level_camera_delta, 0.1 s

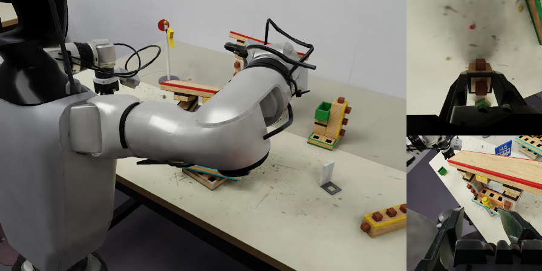R 44 321 576, -43 62 65, 90 37 24, 50. L -255 506 884, -1 100 -1, 31 -1 -95, 31. Camera 541, 0 55 83, 100 0 0

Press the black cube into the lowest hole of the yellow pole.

R500500500500500500501 L497512507502494499469
